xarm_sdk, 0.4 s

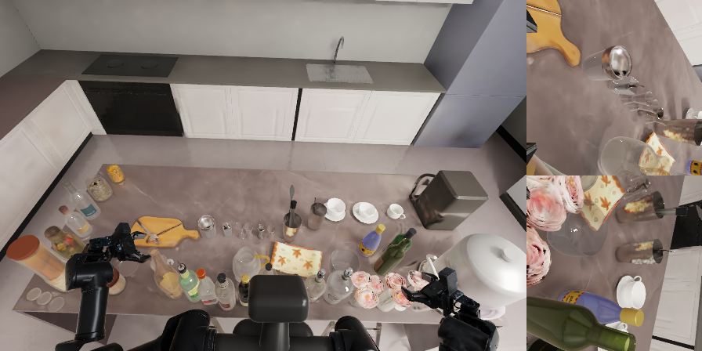R 251 -532 259, 71 41 -57, 49 -87 -3, 107. L 365 501 247, 43 -63 -65, -85 -53 -5, 92. Camera -115 47 1241, 67 -1 -74, 2 -100 3
right.set_servo_cartesian([250.5, -532.5, 259.0, -177.5, -54.9, 27.0])
right.set_gripper_position(850)
left.set_servo_cartesian([365.2, 501.4, 247.5, -175.4, -49.6, -61.5])
left.set_gripper_position(736)

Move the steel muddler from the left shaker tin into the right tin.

left.set_servo_cartesian([340.6, 531.1, 210.3, -178.2, -53.1, -54.5])
left.set_gripper_position(742)
